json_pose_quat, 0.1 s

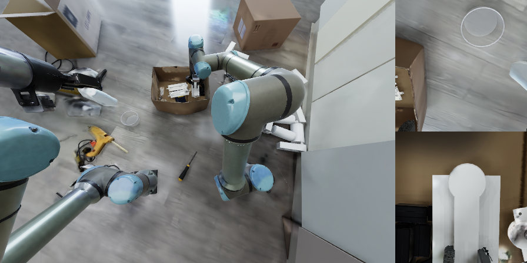R 644 -45 74, 0 0 -100, 3 100 0, 20. L 372 367 423, 46 1 -89, -2 100 1, 88. Camera 76 6 771, 29 -6 -96, -7 -100 4
{"right": {"position": [0.644, -0.045, 0.074], "rotation": [0.001, -0.015, -1.000, 0.000], "gripper": 0.020}, "left": {"position": [0.372, 0.367, 0.423], "rotation": [0.239, -0.007, 0.971, 0.006], "gripper": 0.088}}

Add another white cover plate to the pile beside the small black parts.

{"right": {"position": [0.643, -0.046, 0.073], "rotation": [0.002, -0.015, -1.000, 0.000], "gripper": 0.038}}
